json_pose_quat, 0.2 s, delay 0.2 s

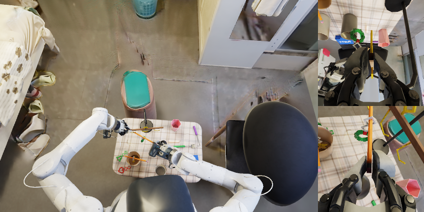R 393 38 220, 51 73 -45, 85 -36 37, 7. L 455 198 246, 8 -50 -87, 99 15 0, 8. Camera 77 6 1433, 42 2 -91, 7 -100 2
{"right": {"position": [0.393, 0.038, 0.220], "rotation": [0.139, -0.653, -0.547, -0.505], "gripper": 0.007}, "left": {"position": [0.455, 0.198, 0.246], "rotation": [0.197, 0.628, 0.734, -0.169], "gripper": 0.008}}

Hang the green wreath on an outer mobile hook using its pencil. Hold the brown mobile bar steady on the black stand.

{"right": {"position": [0.416, 0.057, 0.218], "rotation": [0.146, -0.643, -0.551, -0.511], "gripper": 0.000}, "left": {"gripper": 0.000}}
